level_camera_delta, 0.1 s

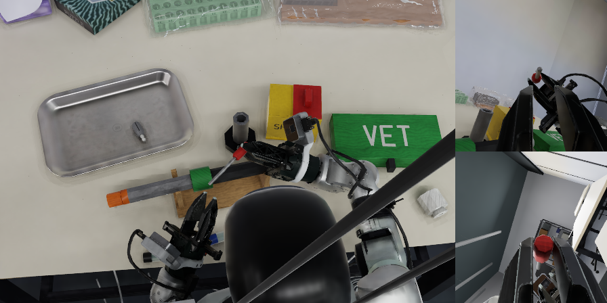R 30 720 406, -92 -38 13, -34 90 28, 14. L -32 741 319, 38 -56 73, 71 -33 -62, 18. Camera 908, 0 87 48, 100 0 0

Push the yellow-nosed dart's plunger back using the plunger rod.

R500500500500500500486 L491509491497507515508
